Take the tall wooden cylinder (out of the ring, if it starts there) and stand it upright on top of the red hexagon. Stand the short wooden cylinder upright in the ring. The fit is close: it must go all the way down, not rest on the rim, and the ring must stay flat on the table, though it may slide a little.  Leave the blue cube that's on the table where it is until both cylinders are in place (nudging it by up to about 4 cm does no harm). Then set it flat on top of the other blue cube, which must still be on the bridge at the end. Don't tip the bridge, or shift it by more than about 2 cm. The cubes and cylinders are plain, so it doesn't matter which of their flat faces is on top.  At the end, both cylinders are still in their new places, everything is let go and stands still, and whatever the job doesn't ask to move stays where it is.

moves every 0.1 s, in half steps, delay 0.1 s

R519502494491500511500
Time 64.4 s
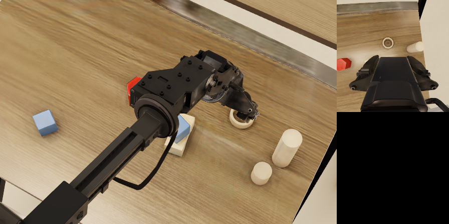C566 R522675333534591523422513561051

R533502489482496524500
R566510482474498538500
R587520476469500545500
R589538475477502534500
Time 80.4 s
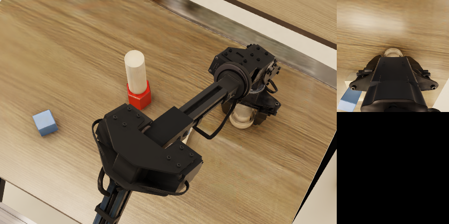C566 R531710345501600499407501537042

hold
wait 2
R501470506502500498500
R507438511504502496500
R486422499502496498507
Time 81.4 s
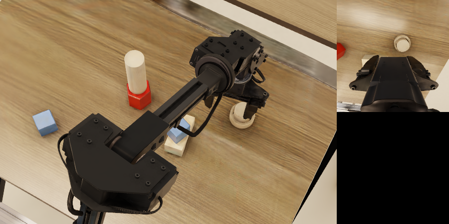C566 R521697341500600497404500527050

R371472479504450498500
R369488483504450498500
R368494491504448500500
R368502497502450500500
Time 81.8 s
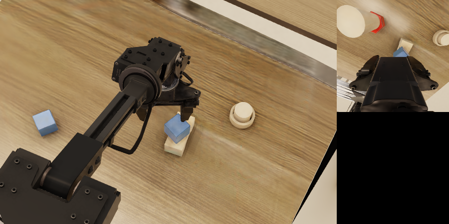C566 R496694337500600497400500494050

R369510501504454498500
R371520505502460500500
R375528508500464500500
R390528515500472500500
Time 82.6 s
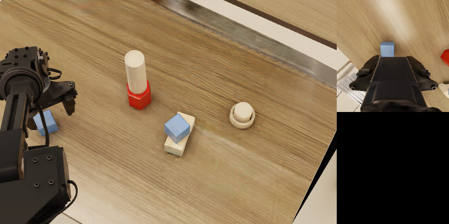C566 R454702340500600500410500456050

R488524497498500498500
R498512498
hold
hold
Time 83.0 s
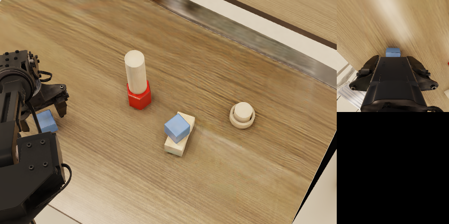C566 R451705341501600500410500456050

hold
R500512500502504502500
R500526498500510502500
R502530496498508502500
R502528496
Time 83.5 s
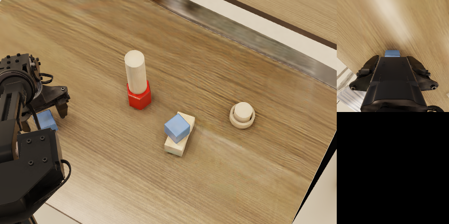C566 R451708341501600502409501458050

R504518496
R504512498
R502506500498502500460
R502504498498502500460
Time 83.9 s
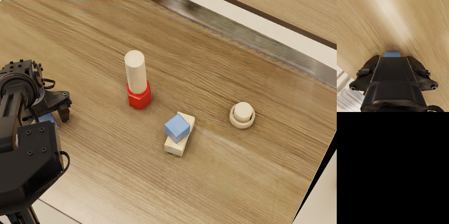C566 R451712341501600501409501458043

R502500500500502502464
R502500500500502502472
R502500500500502500472
R500500500500502500472
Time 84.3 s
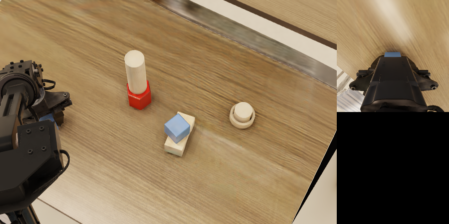C566 R451712341501600501409501458029

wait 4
R503472508504500500490
R506442517506498501490
R537422508504492500490
R570410503506488499490
R605418496506486499490
R623432494504484498490
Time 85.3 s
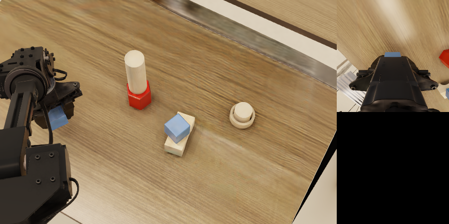C566 R459701340501600499413500451029

R632450489502486500490
R634462489504488500490
R624476490502492500490
R612488489500494500490
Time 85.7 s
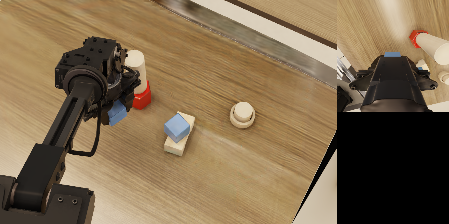C566 R483692337500600499422500438029

R595496491500496500490
R583502492502500500490
R557516490
R539528488498504500490
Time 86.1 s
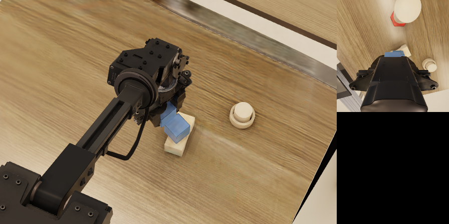C566 R500691336500600501424501435029

R521526492
R511520495
R504510496
R502504496
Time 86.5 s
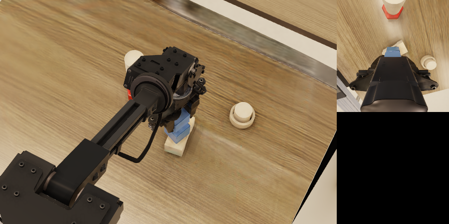C566 R504695335501600502423501436029

hold
hold
hold
hold
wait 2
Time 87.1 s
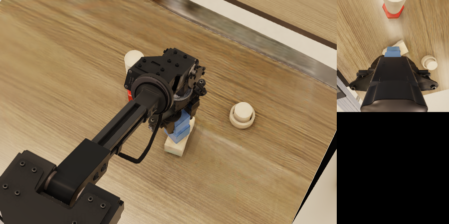C566 R504695335500600501423501436029

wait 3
R502506498
R504514498
R502514500
R500510500
R500504500
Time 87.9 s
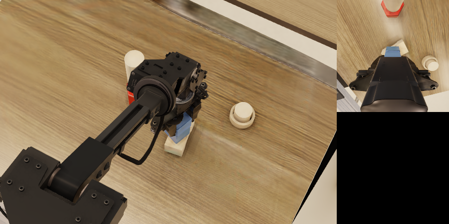C566 R505697335501600501423501436029

hold
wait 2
R500500500500500500516
R498502500500500500516
R498500500500500500513
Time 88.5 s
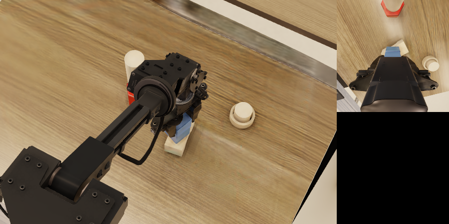C566 R505697335501600501423501436036

hold
hold
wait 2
R503476506502500498500
R505452511504500496500
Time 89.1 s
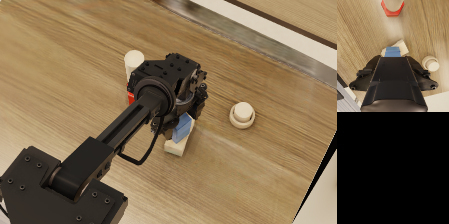C566 R505697335500600501423501436044

R506440505
R506438501
R504450498502500496500
R502464498
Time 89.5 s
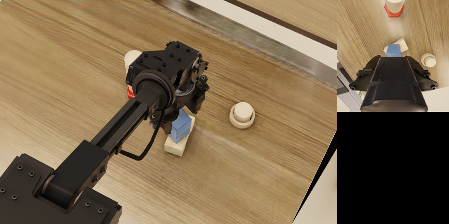C566 R505690335499600500424499436044

R502480498
R504486500
R502490502
R504490502
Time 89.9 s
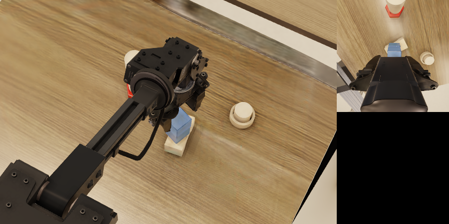C566 R504688334499600500424499436044

R504490500
R504490500
R502492500
R502494502
hold
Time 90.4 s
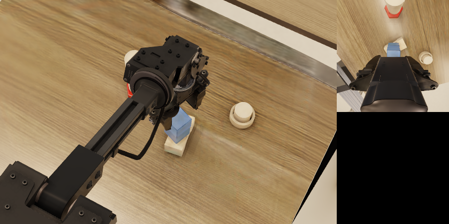C566 R505687335500600501424500435044

hold
hold
hold
hold
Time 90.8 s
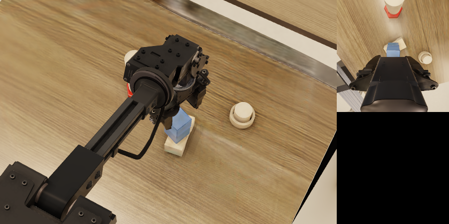C566 R505687335500600501424501435044

hold
hold
hold
hold
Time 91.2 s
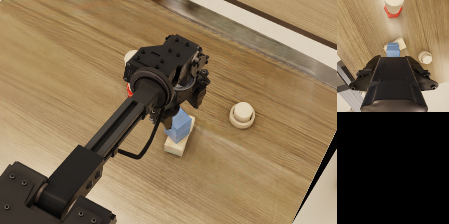C566 R505687335500600501424501435044

hold
hold
hold
hold
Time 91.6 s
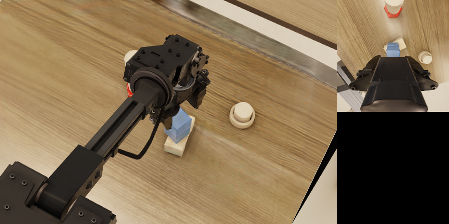C566 R505687335500600501424501435044

done
